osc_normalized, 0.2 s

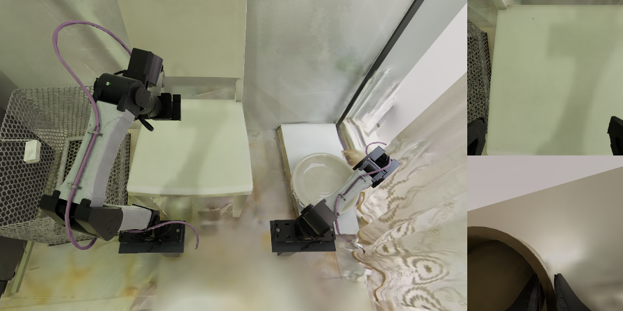R 303 -702 21, 9 -49 -87, -96 19 -21, 10. L 280 192 628, 48 0 -88, 1 -100 0, 90. Camera -172 -3 1232, 46 -2 -89, -1 -100 2

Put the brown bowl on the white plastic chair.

[-0.004, 0.015, 0.173, 0.003, 0.007, 0.002, 1.00, 0.000, 0.000, 0.000, 0.000, 0.000, 0.000, -1.00]
